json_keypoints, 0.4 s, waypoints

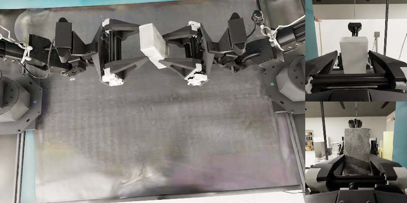R 8 -25 298, 1 94 35, 100 -1 0, 48. L 11 23 321, 0 -93 36, -100 0 0, 67. Camera -282 13 816, 31 -1 -95, -7 -100 -1
{"right": {"points": [6.3, -137.7, 255.8, -26.3, -24.8, 297.5, 41.4, -25.6, 297.5]}, "left": {"points": [10.0, 135.1, 277.8, -33.1, 23.1, 321.5, 54.3, 23.5, 321.4]}}

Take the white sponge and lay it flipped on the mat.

{"right": {"points": [6.1, -137.7, 255.9, -21.1, -24.8, 297.6, 36.2, -25.5, 297.4]}, "left": {"points": [9.0, 117.9, 281.6, -35.0, 5.9, 324.4, 52.4, 5.5, 324.0]}}
